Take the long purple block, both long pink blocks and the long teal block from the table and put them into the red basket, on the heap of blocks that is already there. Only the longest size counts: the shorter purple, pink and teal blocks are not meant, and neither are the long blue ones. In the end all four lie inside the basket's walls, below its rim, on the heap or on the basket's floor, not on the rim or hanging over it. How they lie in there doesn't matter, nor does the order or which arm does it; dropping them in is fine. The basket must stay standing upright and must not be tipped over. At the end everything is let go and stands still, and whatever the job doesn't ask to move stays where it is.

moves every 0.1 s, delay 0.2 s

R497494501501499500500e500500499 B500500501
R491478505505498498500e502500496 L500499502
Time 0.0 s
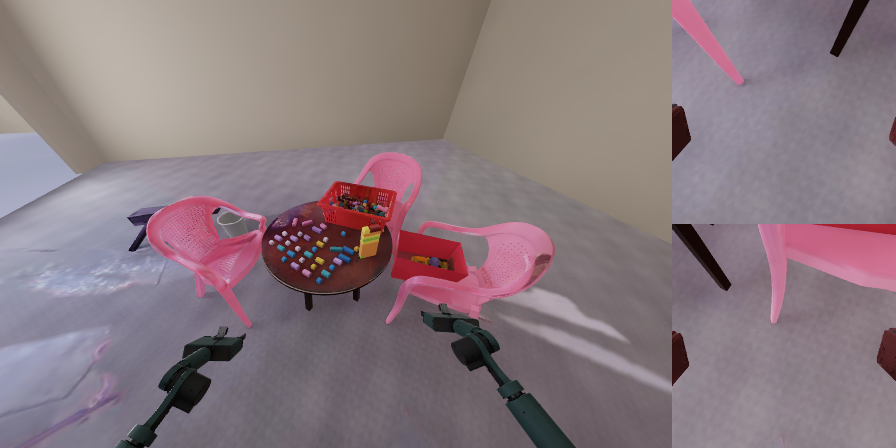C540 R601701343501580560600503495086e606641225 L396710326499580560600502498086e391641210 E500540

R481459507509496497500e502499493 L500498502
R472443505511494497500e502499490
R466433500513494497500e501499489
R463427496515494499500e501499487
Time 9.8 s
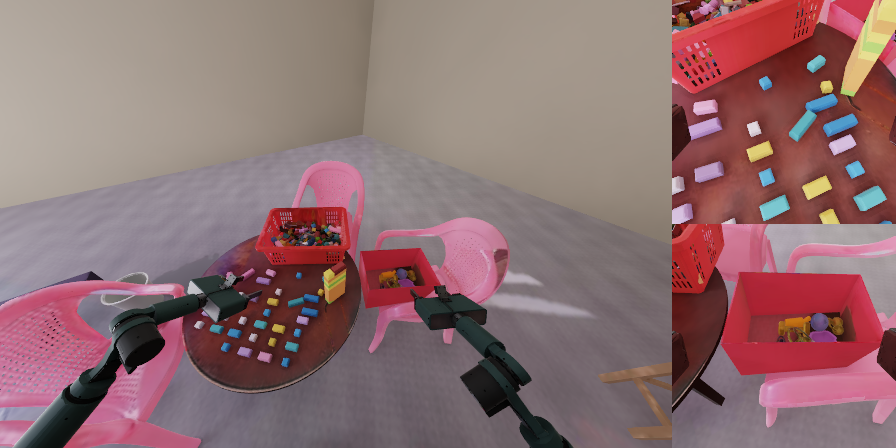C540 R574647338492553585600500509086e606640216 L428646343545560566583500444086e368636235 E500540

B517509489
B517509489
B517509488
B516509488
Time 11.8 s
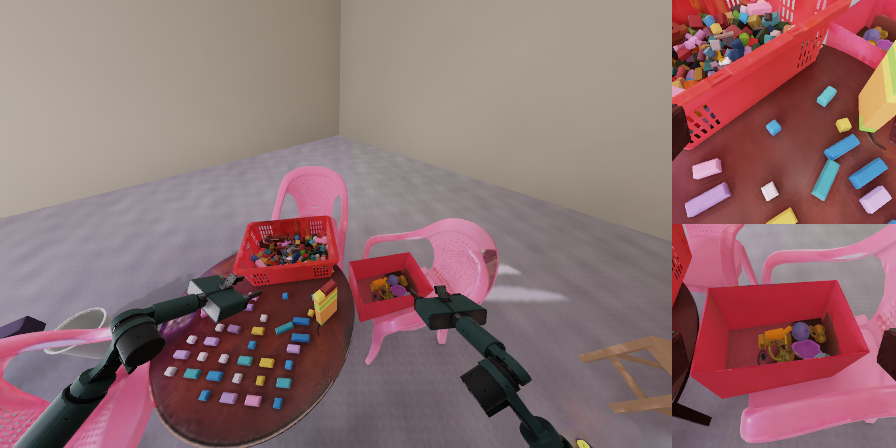C540 R574647338492553585600500509086e606640216 L428646343545560566583500444086e368636235 E500540

B517508488
B517508488
B517508488
B517508488
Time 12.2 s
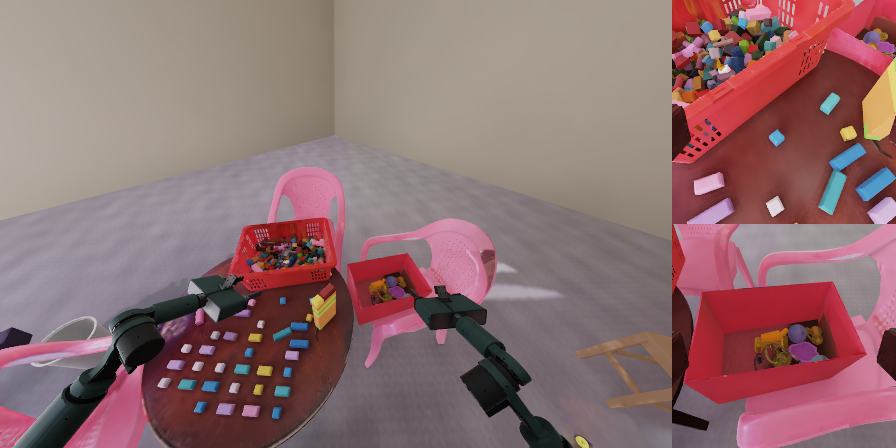C540 R574647338492553585600500509086e606640216 L428646343545560566583500444086e368636235 E500540

B517508489
B517508489
B517508488
B517508488
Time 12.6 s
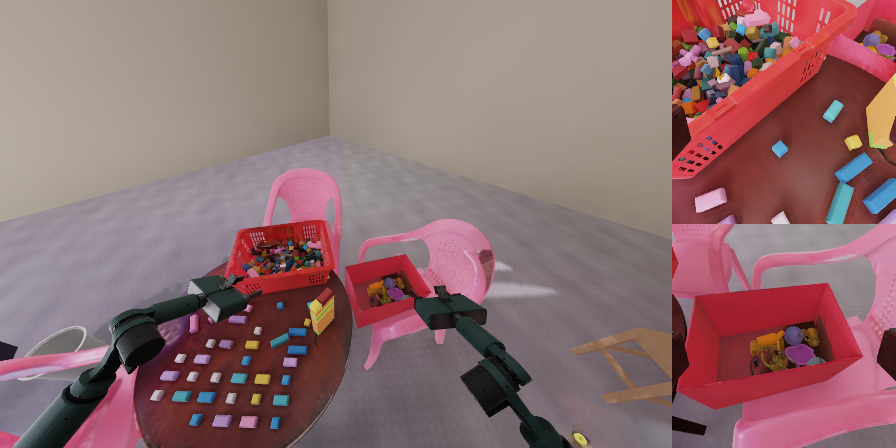C540 R574647338492553585600500509086e606640216 L428646343545560566583500444086e368636235 E500540

B517508488
B517508488
B517508488
B513506492
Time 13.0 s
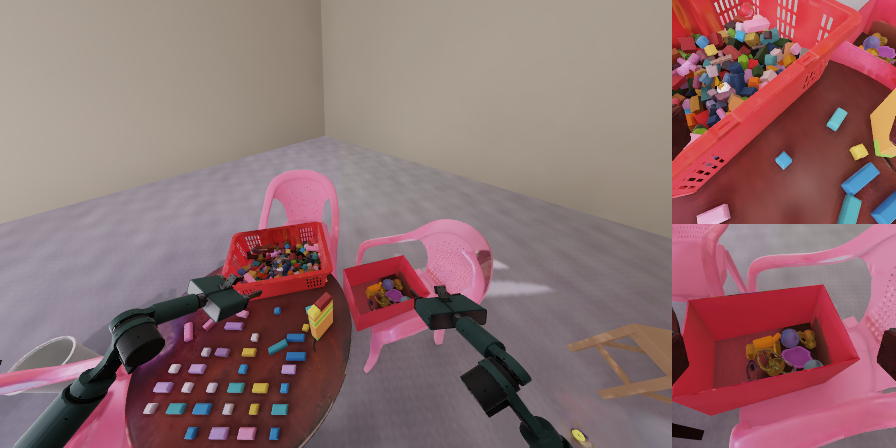C540 R574647338492553585600500509086e606640216 L428646343545560566583500444086e368636235 E500540

B508503495
hold
hold
hold
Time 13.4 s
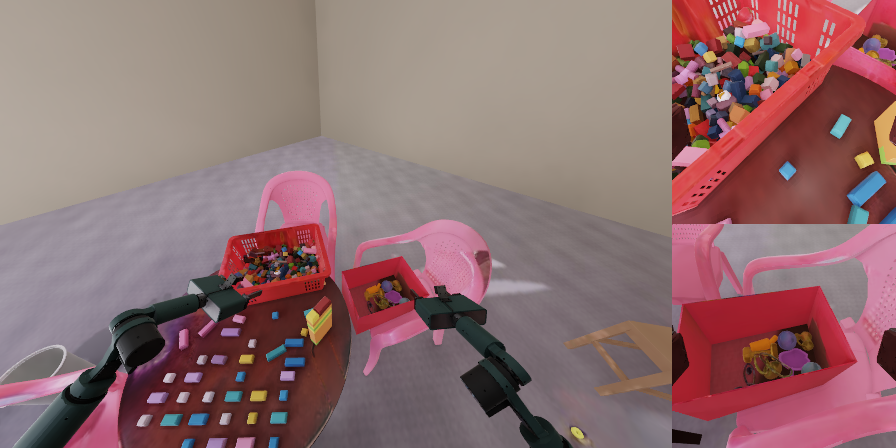C540 R574647338492553585600500509086e606640216 L428646343545560566583500444086e368636235 E502542

E666645
E666645
E621599
E550529
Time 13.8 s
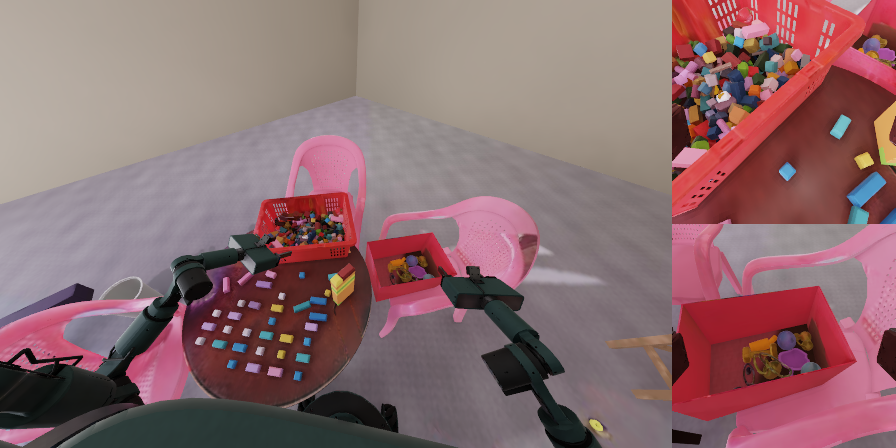C561 R605642300525553581596500471086e588636174 L472641359567560544555500417086e376631282 E515554

E510502
hold
hold
L503509496499501502500e502500501
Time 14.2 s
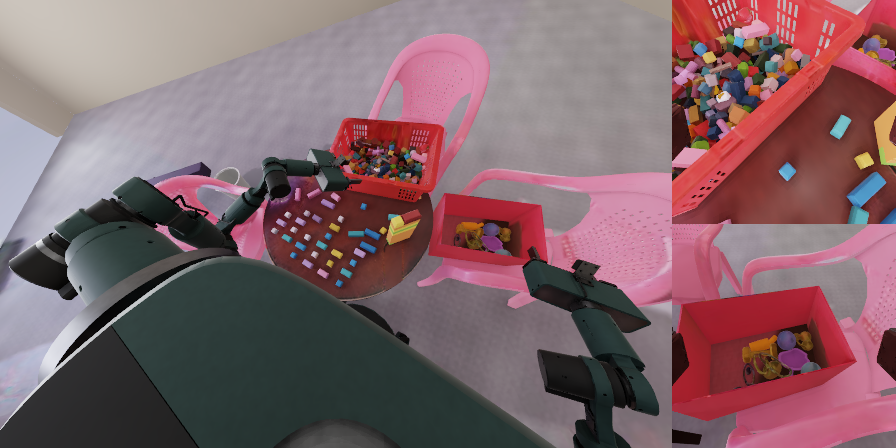C565 R615641280538553576589500455086e576634160 L493640361573560532540500409086e386630302 E533569

L509532486496505508500e508501506
L514557472493510515500e515501511
L514575460492513522500e522500515
L508583451492516527500e526499518
L497579451494518528500e527498519
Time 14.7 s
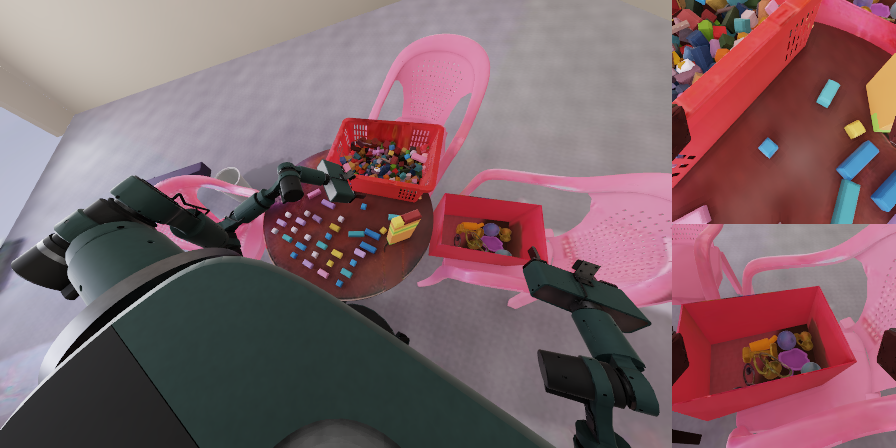C565 R615641280538553576589500455086e576634160 L498663350561577517528499404086e391630306 E533569

L485570458497518528500e526497517
L477558468499516526500e524496514
L479540479501513520500e519496511
L487521490501507511500e511497507
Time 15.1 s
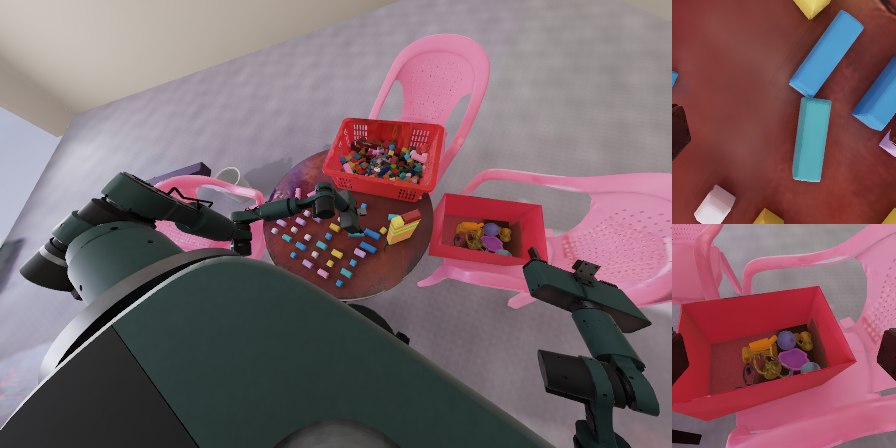C565 R615641280538553576589500455086e576634160 L492694331525597500502499400086e401629312 E533569

L495507498500502504500e504499503
hold
hold
hold
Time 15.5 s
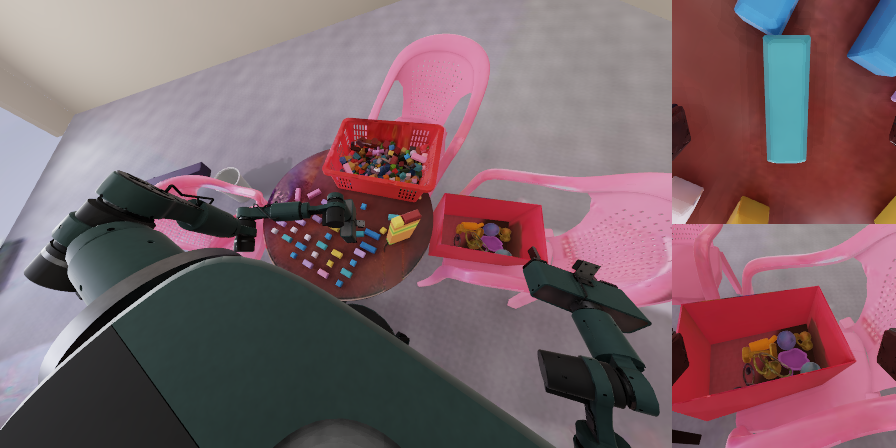C565 R615641280538553576589500455086e576634160 L488700328515599499495500400086e405628315 E533569

hold
L501503501500500500464
L502507501500500500464
L501510501500500500479
L501512500500500500494e503506488
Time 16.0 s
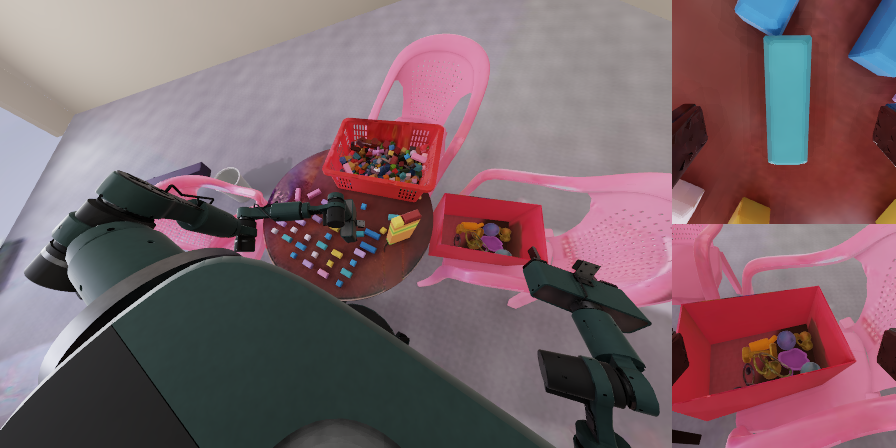C565 R615641280538553576589500455086e576634160 L488702328514599499495499400056e406629314 E533569

L500508499e503507487
L500507498
L500510500
L500507500
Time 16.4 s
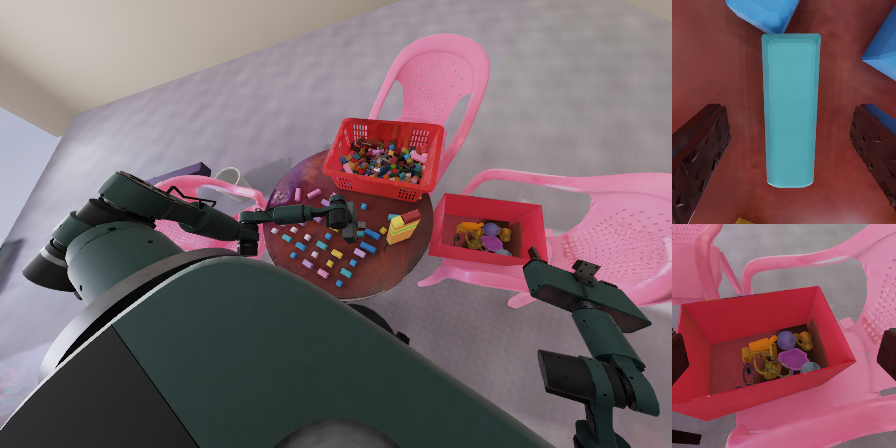C565 R615641280538553576589500455086e576634160 L489705328515599499495499400051e407630311 E533569

L500504500500500500485
L500505500500500500485
L500504500500500500472e501503493
L500501500500500500475e501503494
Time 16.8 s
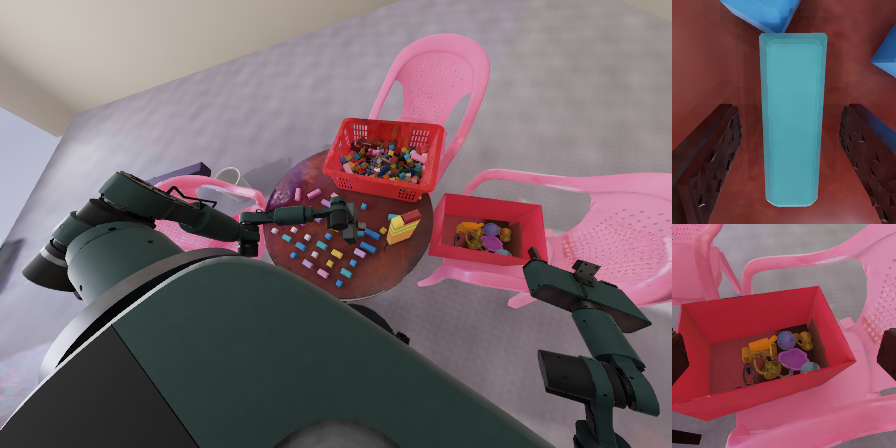C565 R615641280538553576589500455086e576634160 L489708328515599499495499400037e407630311 E533569

L500500499500500500490
L500501499500500500491
L500501499500500500491
L500500500500500500491
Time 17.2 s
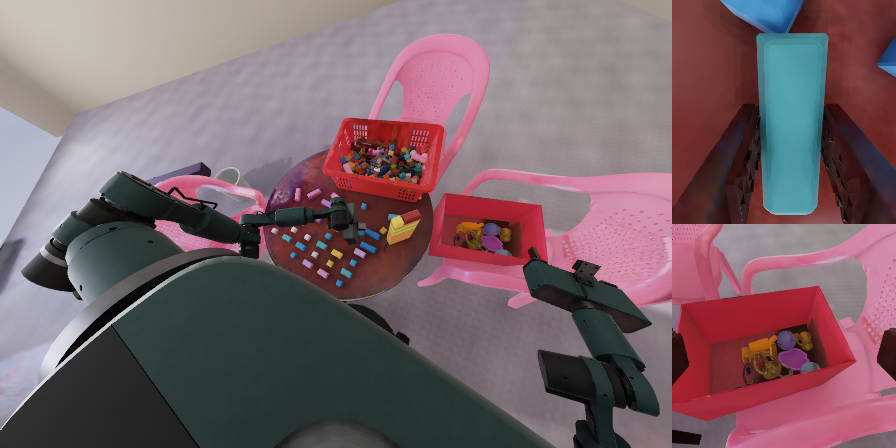C565 R615641280538553576589500455086e576634160 L489708328515599499495500400023e408631309 E533569

L500495500
L500489500
L500487500
L500487500
L500487500
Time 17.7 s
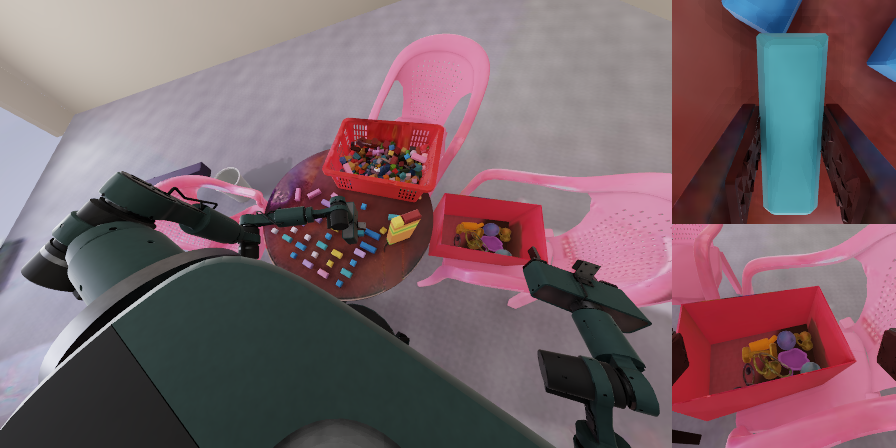C565 R615641280538553576589500455086e576634160 L489705328515599499495500400023e407631310 E533569

L500487500
L500493500
hold
hold
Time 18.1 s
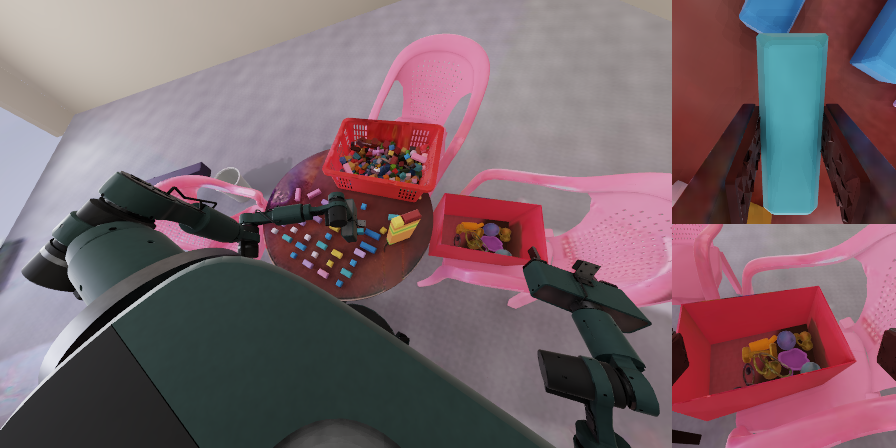C565 R615641280538553576589500455086e576634160 L489700328515599499495500400023e407630311 E533569

hold
L511479525501494494490e499493513
L534425577502482481490e499477541
L546376608504476471490e499463557
L528418565504487482490e500476535
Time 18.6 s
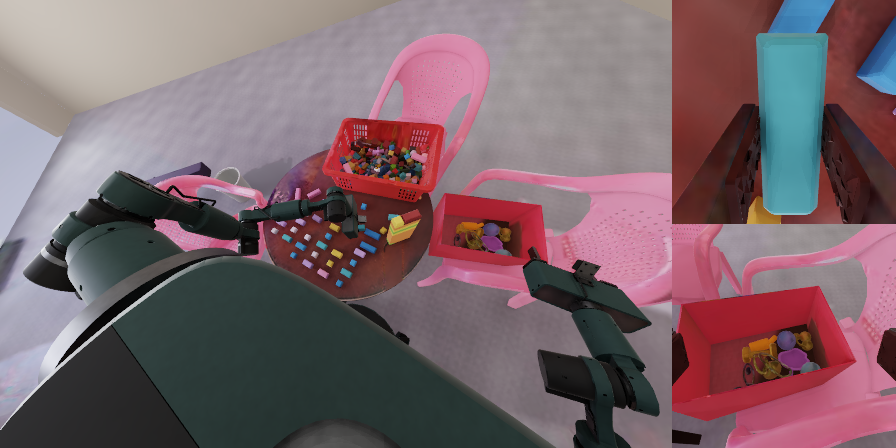C565 R615641280538553576589500455086e576634160 L496686342527596502508499400023e407627317 E533569

L513448535502494489490e499484520
L507471517500497493490e499491511
L503490508
hold
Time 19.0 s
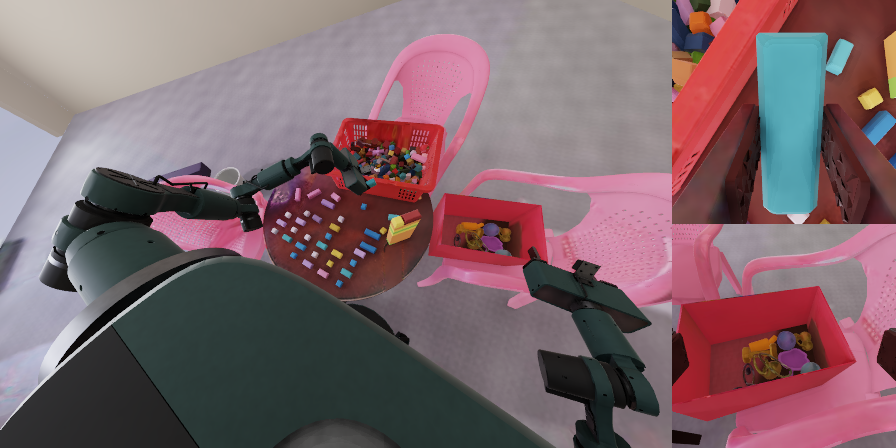C565 R615641280538553576589500455086e576634160 L505657365548587512524501403023e406618329 E533569

hold
hold
L499499516501495500490e503500500
L494498554502483498490e509499501
L484496589503471496490e513498501
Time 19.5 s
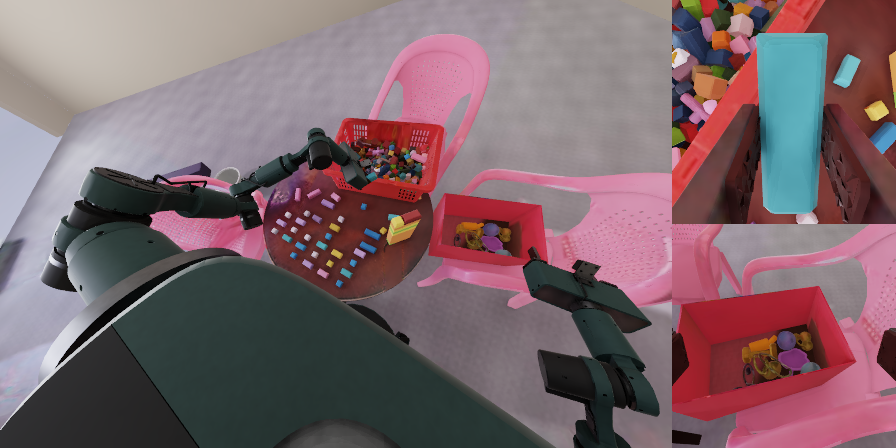C565 R615641280538553576589500455086e576634160 L504658366546588512526500403023e407617330 E533569

L474498598503466495490e516497501
L468501584502470495490e515497501
L477502550501481497490e510498500
L490501518500493499490e504499500
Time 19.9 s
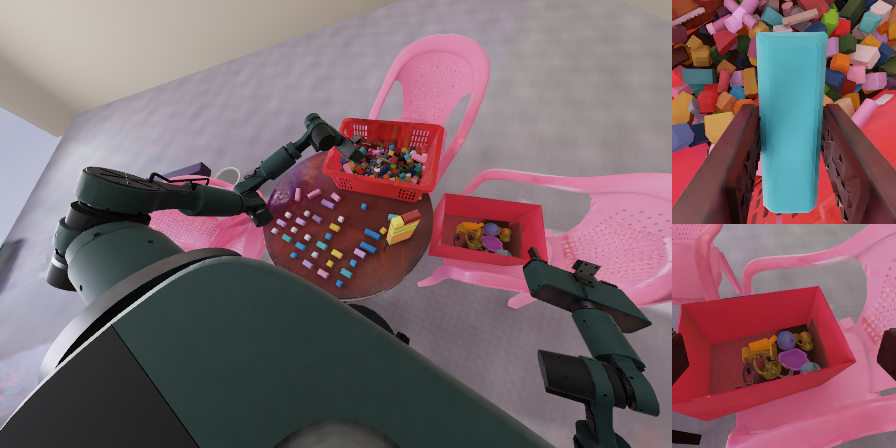C565 R615641280538553576589500455086e576634160 L494658405540584537566501425023e412617330 E533569

L499500502
hold
hold
hold
